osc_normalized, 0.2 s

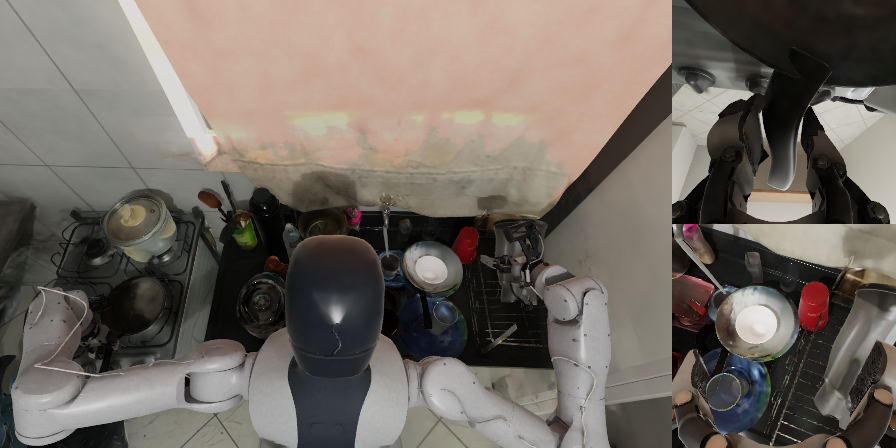R 356 -451 388, 76 29 -58, 36 -93 1, 121. L 94 658 177, -18 -5 -98, 22 -97 1, 27. Camera -119 -23 1280, 52 3 -85, 4 -100 -1

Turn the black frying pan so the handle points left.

[0.000, 0.000, 0.000, 0.000, 0.000, 0.000, -1.00, 0.044, 0.170, -0.003, -0.009, -0.007, -0.306, 1.00]
